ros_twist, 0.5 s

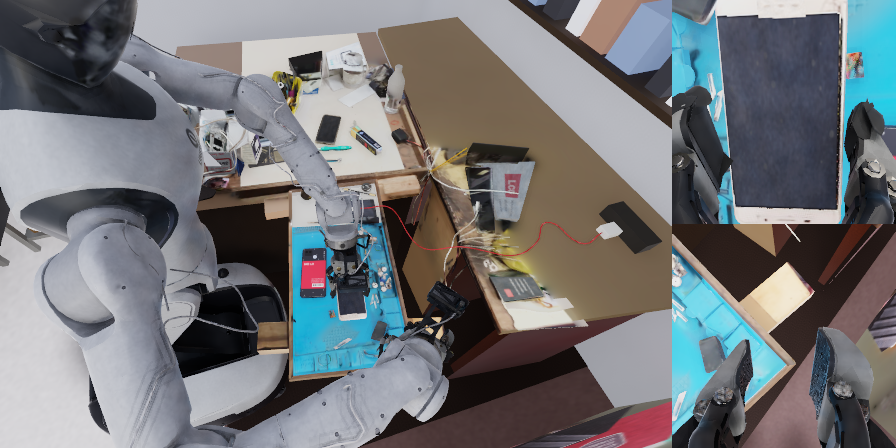R 510 -375 189, 55 38 -74, 58 -82 0, 40. L 387 -188 63, -2 -56 -83, -97 20 -11, 78. Camera 244 -528 927, 16 54 -83, 96 -28 0

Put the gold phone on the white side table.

right_twist: {linear: {x: 0.000, y: 0.000, z: 0.000}, angular: {x: 0.00, y: 0.00, z: 0.00}}
right_gripper: {position: 0.040}
left_twist: {linear: {x: -0.020, y: 0.135, z: 0.037}, angular: {x: 0.02, y: 0.00, z: 0.02}}
left_gripper: {position: 0.056}
